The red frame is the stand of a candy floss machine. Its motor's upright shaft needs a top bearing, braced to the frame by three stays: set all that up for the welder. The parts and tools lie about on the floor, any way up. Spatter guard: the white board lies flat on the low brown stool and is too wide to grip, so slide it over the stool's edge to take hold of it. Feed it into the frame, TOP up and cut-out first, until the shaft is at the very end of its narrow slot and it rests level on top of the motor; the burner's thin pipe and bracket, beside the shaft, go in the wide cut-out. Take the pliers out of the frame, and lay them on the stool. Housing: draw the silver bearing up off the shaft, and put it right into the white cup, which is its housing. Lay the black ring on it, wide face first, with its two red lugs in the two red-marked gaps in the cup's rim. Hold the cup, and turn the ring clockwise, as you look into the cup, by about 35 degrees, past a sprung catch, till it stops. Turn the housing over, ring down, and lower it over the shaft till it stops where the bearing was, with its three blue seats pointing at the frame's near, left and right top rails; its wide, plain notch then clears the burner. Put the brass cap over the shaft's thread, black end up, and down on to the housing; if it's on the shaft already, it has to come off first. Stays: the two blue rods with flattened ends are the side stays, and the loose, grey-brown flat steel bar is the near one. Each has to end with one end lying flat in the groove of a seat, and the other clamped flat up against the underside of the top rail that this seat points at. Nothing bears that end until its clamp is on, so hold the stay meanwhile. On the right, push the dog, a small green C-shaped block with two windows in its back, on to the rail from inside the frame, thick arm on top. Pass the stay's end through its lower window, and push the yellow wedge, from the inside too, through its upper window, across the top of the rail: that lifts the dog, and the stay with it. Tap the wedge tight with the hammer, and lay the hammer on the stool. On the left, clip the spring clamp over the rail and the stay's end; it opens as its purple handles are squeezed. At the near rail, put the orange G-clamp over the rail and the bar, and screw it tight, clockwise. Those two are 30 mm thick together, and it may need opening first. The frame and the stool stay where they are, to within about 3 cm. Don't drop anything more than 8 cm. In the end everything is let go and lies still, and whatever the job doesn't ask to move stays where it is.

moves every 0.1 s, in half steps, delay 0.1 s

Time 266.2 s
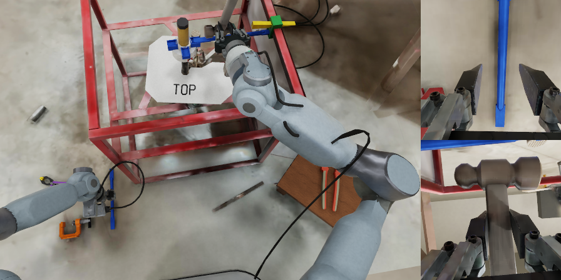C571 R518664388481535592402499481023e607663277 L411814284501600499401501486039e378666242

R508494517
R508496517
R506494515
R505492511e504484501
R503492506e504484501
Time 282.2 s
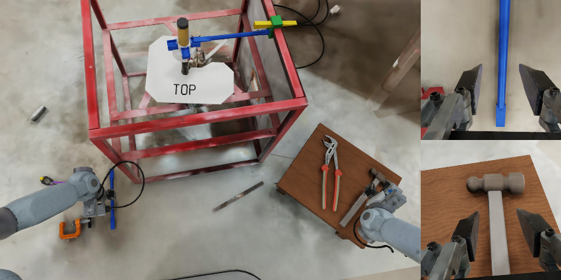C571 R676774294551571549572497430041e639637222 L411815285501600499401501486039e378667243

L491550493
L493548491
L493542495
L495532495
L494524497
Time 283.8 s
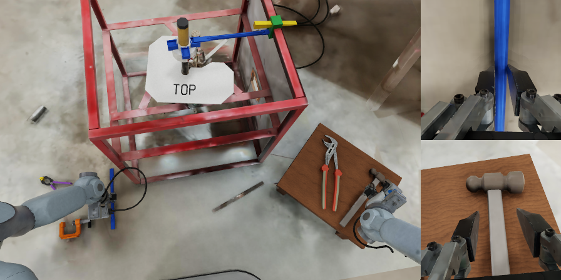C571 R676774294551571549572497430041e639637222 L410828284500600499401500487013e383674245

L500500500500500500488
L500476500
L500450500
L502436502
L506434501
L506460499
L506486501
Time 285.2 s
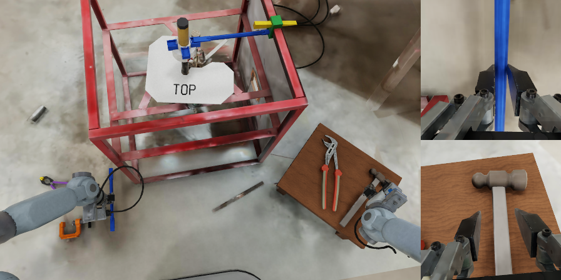C571 R671770293547574548574496433037e638631221 L414816280507600500401507485013e376667239

R407410534491484509500 L580498412503492462490
R394410537489482509500 L578498413503492458490
R389414546487482506500 L578494427505494458490
R384420552487482506500e476446497 L581490438505494458490
R379430559487484506500e487472504 L595482466507496459490
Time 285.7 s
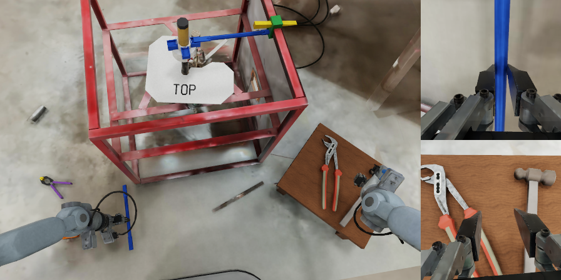C571 R651752299537582544582493443036e632613219 L432815264538592506410538481013e370668226

R379442561488484502500 L604478487509498459490
R375458564492484503500 L613470513511500461490
R371468562493486505500 L614468525511500463490
R368484554497486508500 L615462533511500463490
R366492551501484508500 L613460533511502465490
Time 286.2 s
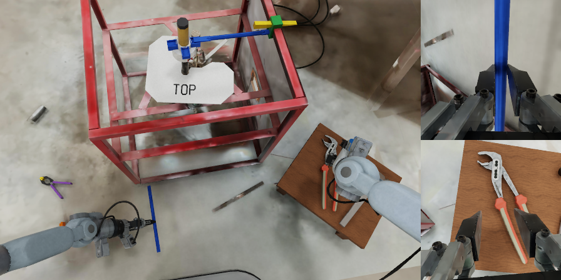C571 R621740311529588537589490455036e634616221 L460808262569571514431570484013e372675226

R363510529508482513500 L612456535511502465490
R361518518516482518500 L616452535511502463490
R362534492519482523500 L615450533513500463490
R363542480523482527500 L611448532513500463490
R378548458525480525500 L612444527513500461490e552552531
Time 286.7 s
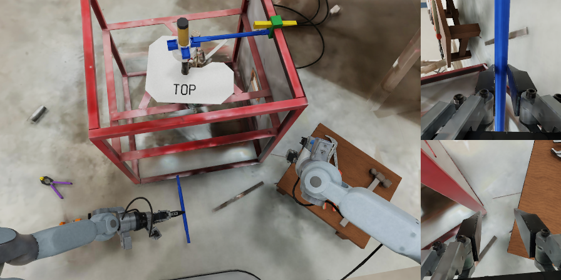C571 R584743318509585552595508470036e640647222 L493794271590540519461592495013e382687233

R380554442527480528500 L611440528513500461490e559554530
R401552427523478525500 L608440520513500461490
R414548420521478527500 L602438523513498463490
R435536423521480523500 L594440520513498465490
R446534420517482522500 L588440519512496467490
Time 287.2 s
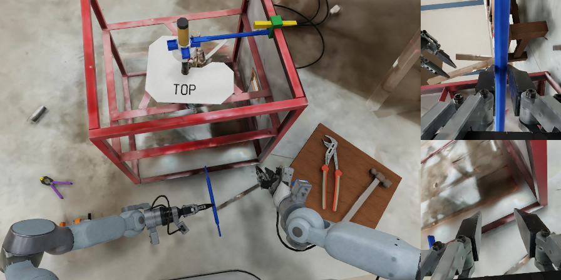C571 R556752305477567571593536495036e640649221 L521777276598504521495600506013e396701239

R464528437514486516500 L569456515509496475490
R480522451511490511500 L553466509507498481490
R483514461511490511500 L537474511504498486490
R485514462509490511500 L531478510504498488490
R485514460509492509500 L515488506503498494490
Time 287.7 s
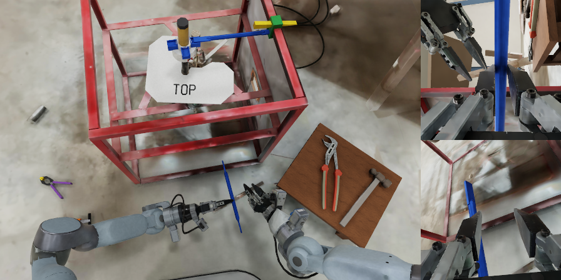C571 R546756292459553574586549512036e640654217 L536767279596484522514598513013e408710241

R485512460511492509500e499530460 L506496503
R482514467509492509500e498536449
R487514478509492507500
R485512494509494507500
R486516502505496505500
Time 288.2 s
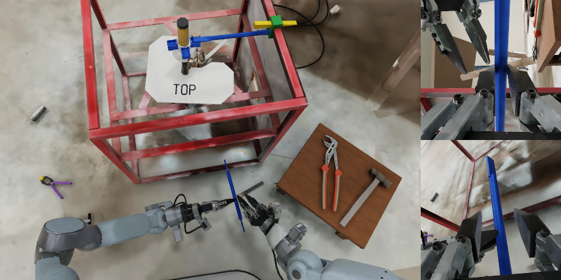C571 R540758283448542575580556524036e639662208 L537766279596482523515598514013e409711241

R489512507e490536456
R493506507504500501500e491528459
R501502506
R503502504
R503500504
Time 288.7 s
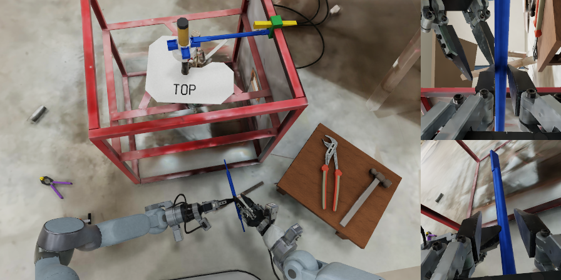C571 R537760284447539575578557526036e637669201 L537766279596482523515598514013e409711241

R503500504
R504500502
R504500502
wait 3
R493508519
R483516534
R480514542502500502500
R483514538e479552475
R484514532e480546479
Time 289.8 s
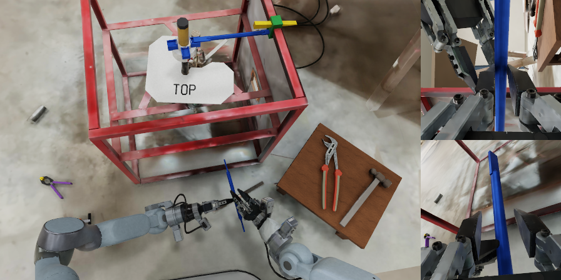C571 R535763289446539575578557527036e635676198 L537766279596482523515598514013e409711241

R486510530
R486508528
R485510522
R492506513
R498502504
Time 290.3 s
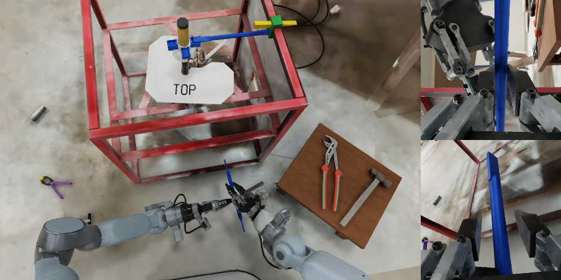C571 R531765295446539575578557527036e631684195 L537766279596482523515598514013e409711241

hold
hold
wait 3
R500500500502500500465
R500500500502500500465
R500500500500500500476
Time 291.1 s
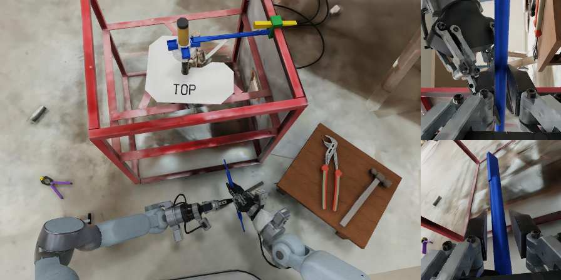C571 R531766296446538575578557527024e631685195 L537766279596482523515598514013e409711241

R500500500500500500489
R500500500500500500489
R500500500500500500489
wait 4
L498500500500500500516
L498500500500500500516
L488504496500500500513
L479506493
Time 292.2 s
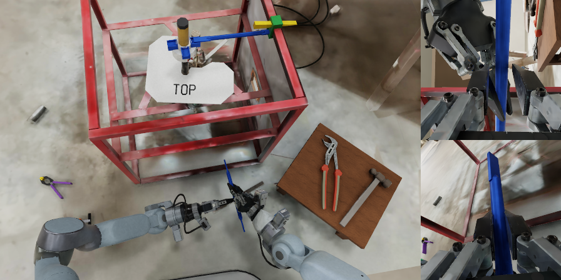C571 R531766296446538575578557527013e631685195 L537766279596482523515598514024e409711241

L465510491
L461512487
L466512485
L483510488
L487508490
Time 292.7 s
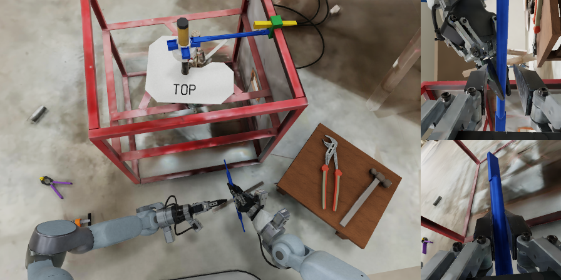C571 R531766296446538575578557527013e631685195 L528767278595482524515598515027e405709239

L485508490
L481510491
L485508490
L485508492
L485508492
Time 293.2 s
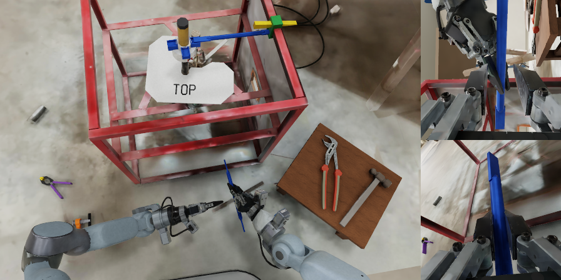C571 R531766296446538575578557527013e631685195 L525767277595481524515598515027e403709238

L487508492
L491508493
L497508494
L499508496
L501506496
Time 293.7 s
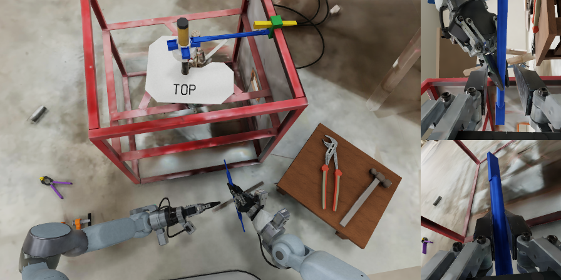C571 R531766296446538575578557527013e631685195 L523768276595481524516598514027e402708237

L501506496
L501506496
L501506496
L501506496
L501506496
L501504496
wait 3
R487482494502494498490
R473462488506488497490
R452430482513480494490
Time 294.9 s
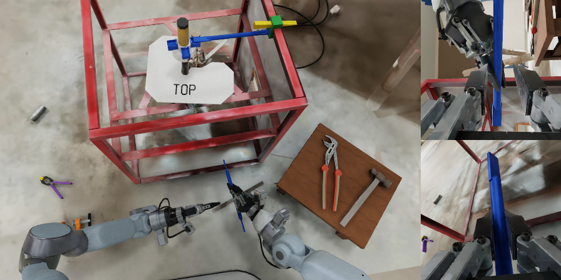C571 R530764295444538574578556530013e632683197 L523768276596482523515598514027e402708237

R440412478515474492490
R426392478519468492490
R422384480521468493490
R422376492523468493490e512468530
R423372500523466493490e508476529
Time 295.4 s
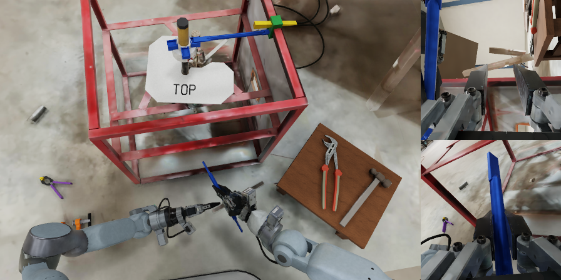C571 R514742290430533563571543556013e636674204 L523768276596482523515598514027e402708237

R428368509525468493490
R432366509529468492490
R440364510531468492490
R448362513531468494490
R459362519531472494490 L498490504
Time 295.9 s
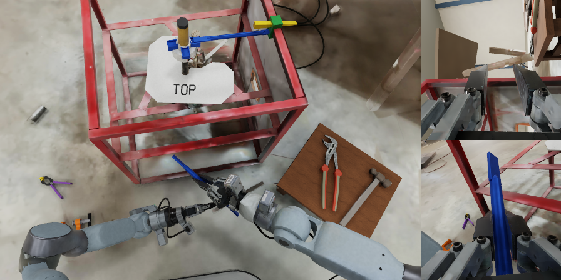C571 R497711291416527547553522582013e638670213 L523768276596482523515598514027e401708237

R469366522531474492490e494516529 L497480508498498500500
R478370527531474492490e490528533 L491448519496494499500
R487370537531476494490 L488422527494490499500
R497382554531480494490 L487396535494488499500
R500388564529480494490 L490382533492488499500
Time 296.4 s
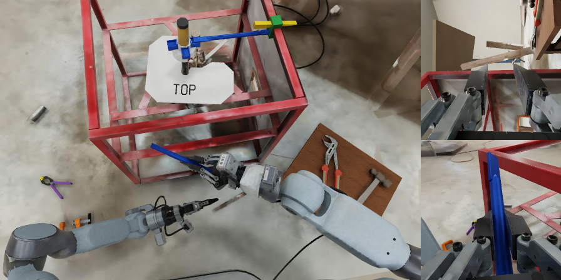C571 R491681296408525531532497595013e635674224 L520759280595485529512599510027e394702236

R500402577527480493490 L487374535492488497500
R497406586527478495490 L488374533494488497500
R491422602525476495490 L487372535494488499500
R487434615523476495490e432490632 L487370535492488499500
R480456626523478495490e423480627 L487362537492488499500
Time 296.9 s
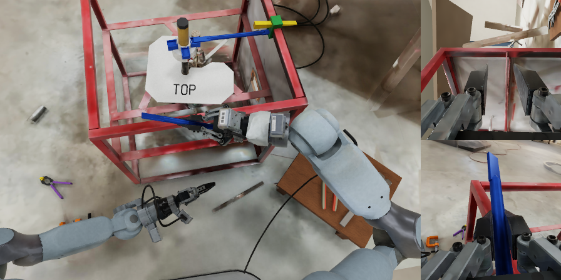C571 R489660314404525515508473596013e622682250 L516732289590490541510599503027e380686232

R473472634523478495490 L485360534492488499500
R463496630519480494490 L483358536494486499500
R459508632519486494490 L483360534494486499500
R448526620521496493490 L483360534494488501500
R437536611523504491490 L482362534494488501500
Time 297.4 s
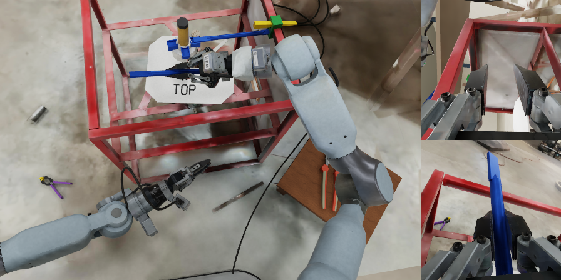C571 R481657341404528503490455589013e602677276 L511705298585496553508600495027e371672225

R425542593524512485490 L477360535496488501500
R417544584525520481490 L475362535494488503500
R410540573525522477490 L470360543494488503500
R408542571523522475490 L466358544496488503500
R426536557519518480490e430490527 L462374545498488504500
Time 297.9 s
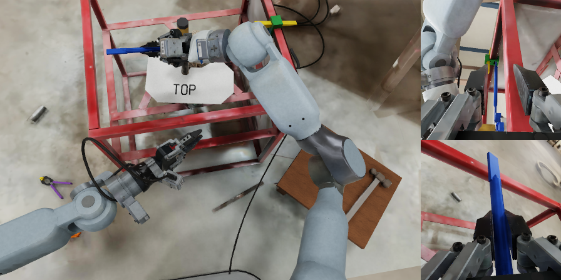C571 R460670368413541526492436576013e583673287 L503672310577506563506598484027e366657220

R446532545514512484490e441498519 L460388543498490504500
R468538532507508491490 L455404549495490505500
R481544520504506497490 L448406558497488506500
R495554509 L443412563496490503500
R500564502 L441416567494492503500
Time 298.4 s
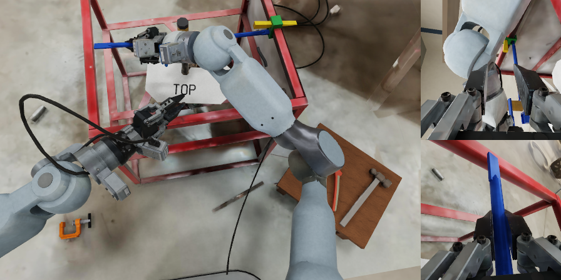C571 R449679377420546538493429570013e572673291 L493649322571515569502597477027e365648220

R500554498 L435424582491494505500
R500542500 L434428592489494505500
R502522500 L433446612487492504500e520460549
R502508500 L440460621485494504500e528460562
L449490631481492504500
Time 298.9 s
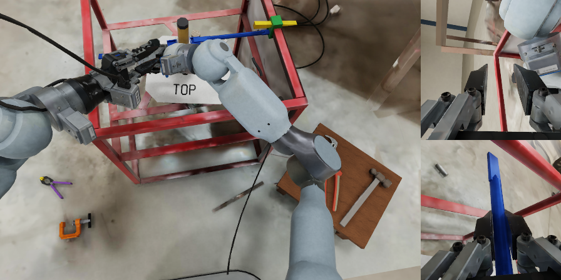C571 R449689377420547538492430571013e573678289 L479636343568527569498594465027e369641228

L456506637479490503500
L470530635475490503500
L475538634473488503500
L481552631469482504500
L484558627467478504500
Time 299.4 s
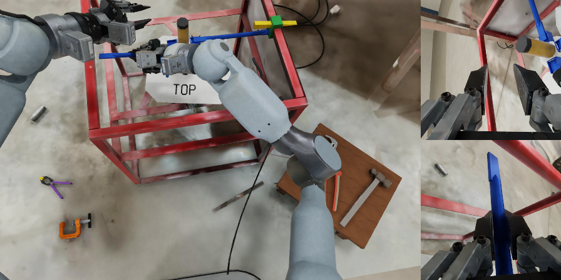C571 R449689377420547538492430571013e573678289 L473643375561545565497584445027e384634250

L488564611465474504500
L489568601466470502500
L492554576474474501500
L491542551480480501500
L490528533488486500500
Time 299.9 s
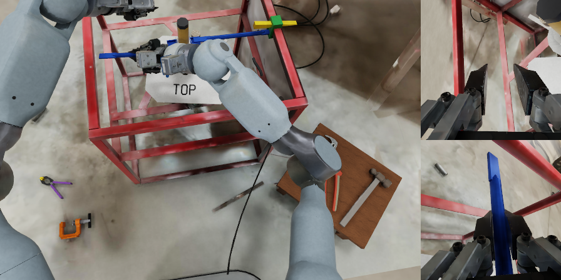C571 R449689377420547538492430571013e573678289 L473658397548563561507566426027e406630268

L495518524492488499500
L496510512496494499500
L499502504
hold
hold
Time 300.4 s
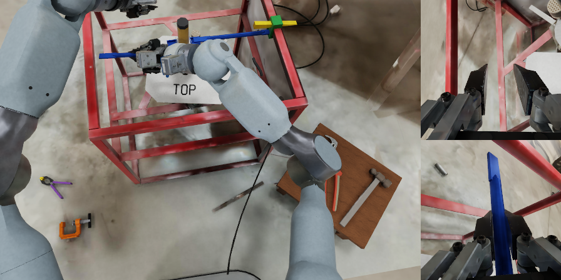C571 R449689377420547538492430571013e573676289 L472663402543568560512561422027e414630272

hold
Re511472507
Re525444511
Re525430513
Re521428513
Re511450507
hold
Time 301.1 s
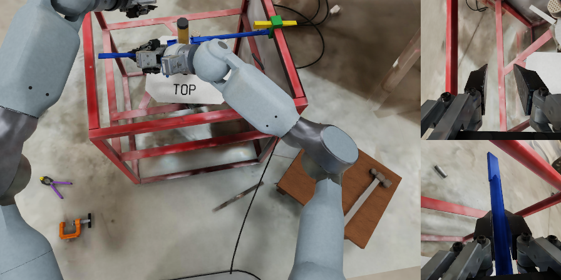C571 R449689377420546538493430571013e578666291 L472663402543568560512561422027e414630272

hold
hold
hold
hold
hold
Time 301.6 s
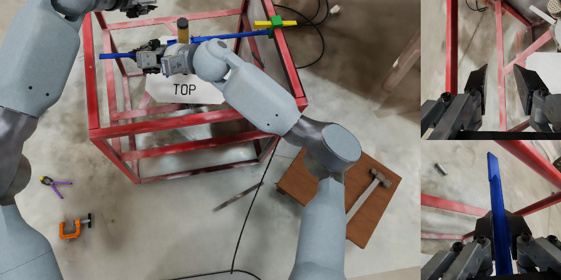C571 R449689377420547538492429570013e578663292 L472663402543568560512561422027e414630272

hold
R492498501
R484496500500498498490
R476498499
R474500499
R476504499500496500490
R478502501
R487502504500498498490
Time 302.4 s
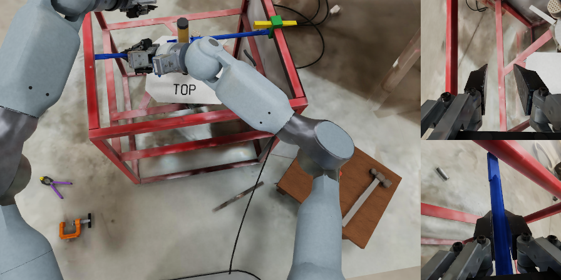C571 R443689376419547536490429570013e574662293 L472663402543568560512561422027e414630272

R491502505500494498490
R493502509500490500490
R494502513500490500490
R494504513498490500490
R492502513498490502490
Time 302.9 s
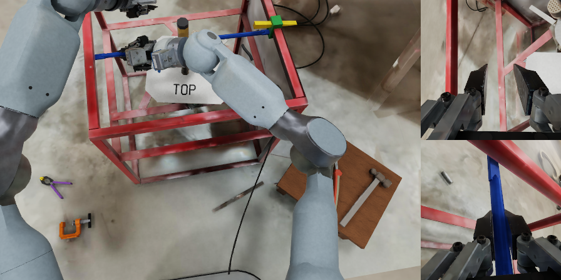C571 R440689377417547529485429569013e570661294 L472663402543568560512561422027e414630272

R494502515500490502490
R498502512
R501498508
hold
hold
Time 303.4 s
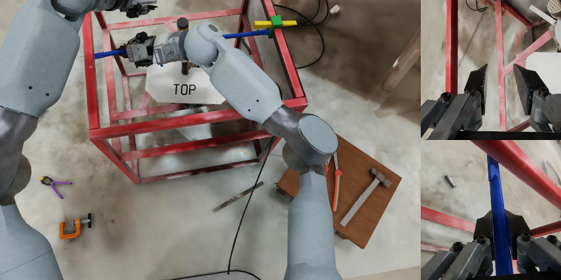C571 R440689379415546525481429568013e565661295 L472663402543568560512561422027e414630272

hold
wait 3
R500500500500500502490
R500500500499500506490
R500500500499500506490
R502506500497500506490
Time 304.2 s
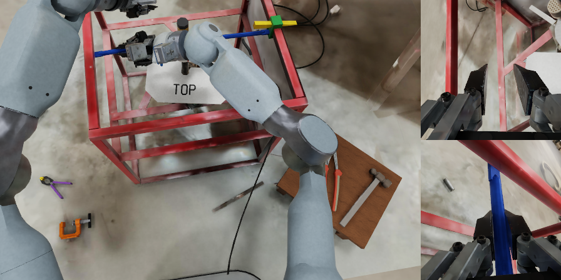C571 R439688379414544524483429568013e565661295 L472663402543568560512561422027e414630272

hold
R504502502499502506490
R502500500499502506490
R502502498499500506490
R498500498499498506490
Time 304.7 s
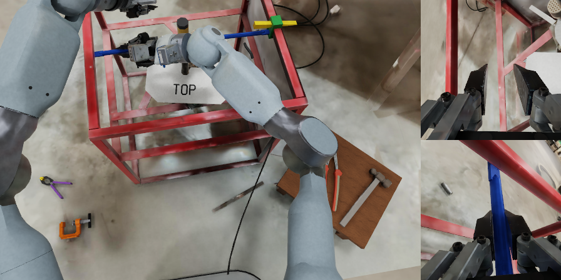C571 R439689379412541524486429569013e566663294 L472663402543568560512561422027e414630272

R498500498
hold
hold
hold
L494490503501498496540
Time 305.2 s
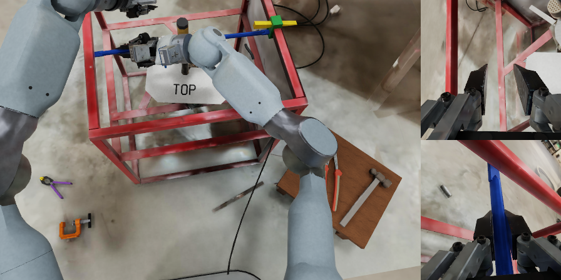C571 R439688379411539524487429569013e566664294 L472663402543568560512561422027e413630272

L487478504503498492540
L471460504506496485540
L459446503509494479535
L451440488511494475523
L451442474512494473511
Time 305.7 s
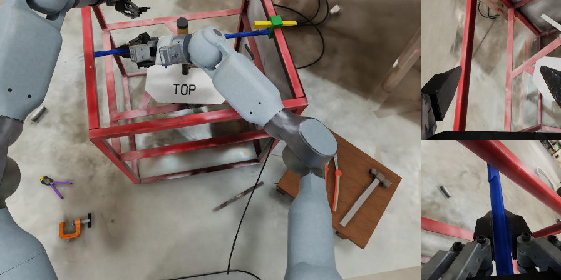C571 R439688379411539524487429569013e566664294 L466654402549559564523563425085e406631268

L444448446512494471500
L447456425514494472500
L452470401514494474500
L462480386513494475500
L466492375513492477500
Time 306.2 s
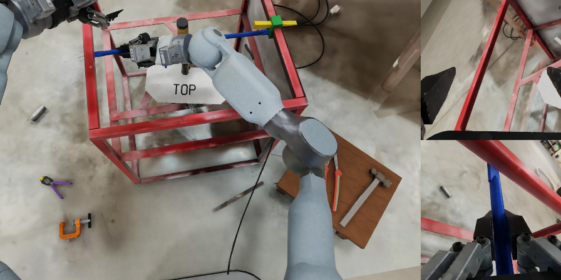C571 R439688379411539524487429569013e566664294 L449642387555537575545562436091e381641248

L465500368513492479500
L467512365510492481500
L465518366510488481500
L464528370510486481500
L464536370508486483500
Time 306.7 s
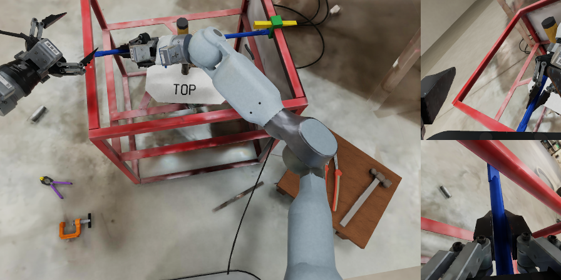C571 R439688379411539524487429569013e566664294 L436642356551517584565557450091e364650211

L464546374504486482500
L462550376505484480500
L461566382501480480500
L461574384497478479500
L461584394493476477500
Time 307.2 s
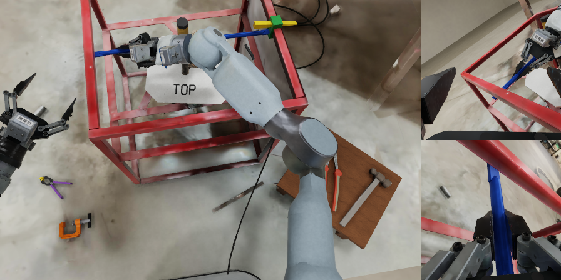C571 R439688379411539524487429569013e566664294 L422651326537503593582546466091e365645171

L458594404489474474500
L462608418485472476500
L460618432485470476500
L466626451483470476500
L462636463479470477500
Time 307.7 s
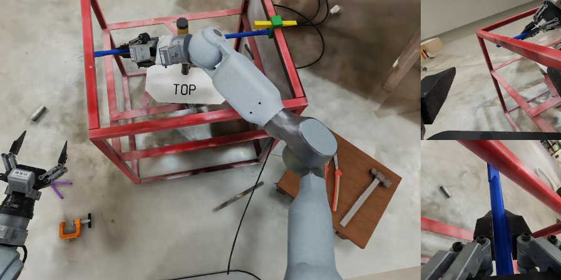C571 R439688379411539524487429569013e566664294 L410672307515504599595528484091e373635152

L469636478481472477500
L468636486480472479500
L465638493478472481500
L462638497478470481500
L470616500482474484500
